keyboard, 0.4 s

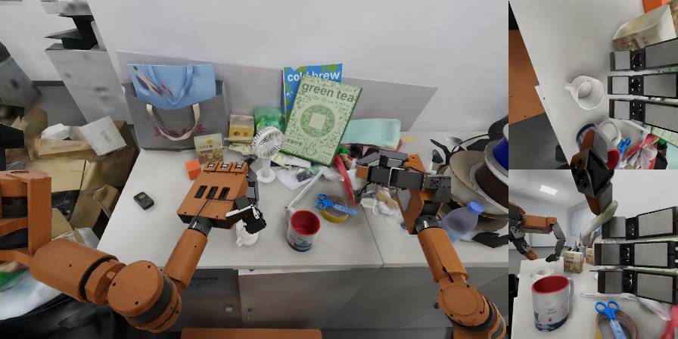R 251 422 403, -100 3 5, -5 -81 -59, 11, tips -134 -61 123, -116 -78 115, -87 -99 113, -67 -125 102. L 2 536 344, 31 93 -19, -44 32 84, 35, tips -134 61 127, -131 103 125, -106 129 125, -82 154 114. Base. Head 0 46. Camera 656, 1 72 69, 100 -1 0

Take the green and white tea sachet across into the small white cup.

R> x1 L> d13 r22 w4 k5 q8 l20 x1
